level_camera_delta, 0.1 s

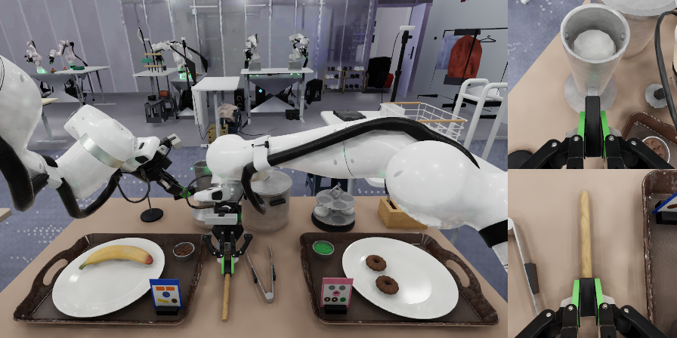R -76 539 532, 1 81 -58, -100 -1 -2, 19. L -218 417 713, 55 77 33, 51 0 -86, 19. Camera 555, -1 43 90, 100 2 0

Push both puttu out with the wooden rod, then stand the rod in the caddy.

R500500500500500500481 L500500500500500500481
